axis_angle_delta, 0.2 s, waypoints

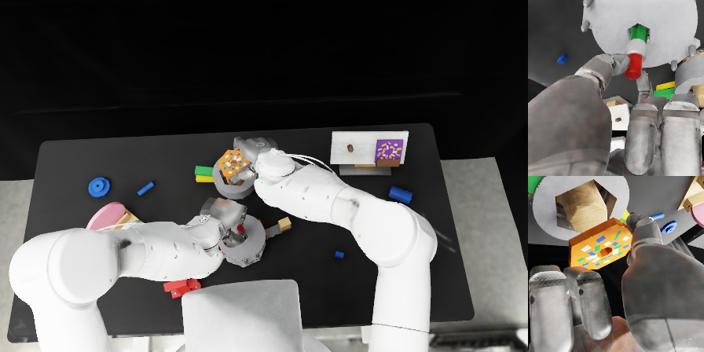R 604 -6 132, 9 33 -94, -97 26 -1, 73, tips -66 -50 201, -65 -139 200, -30 -76 98, -10 -80 91, 9 -86 81. L 428 4 135, -3 -18 -98, 100 -5 -2, 14, tips -42 84 189, -43 108 191, -25 80 97, -5 82 92, 13 87 82. Camera 69 -34 1240, 41 -3 -91, -10 -99 -2

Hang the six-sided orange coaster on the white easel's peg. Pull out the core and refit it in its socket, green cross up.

right position: -2.1 -2.6 3.8; rotation: -0.19 -0.98 0.08 7.0; gripper: 5.5; thumb: 0.0 0.0 0.0; index: 0.0 0.0 0.0; middle: 0.0 0.0 0.0
left position: 0.3 2.4 6.4; rotation: -0.78 0.55 0.30 8.1; gripper: 0.0; thumb: 0.0 0.0 0.0; index: 0.0 0.0 0.0
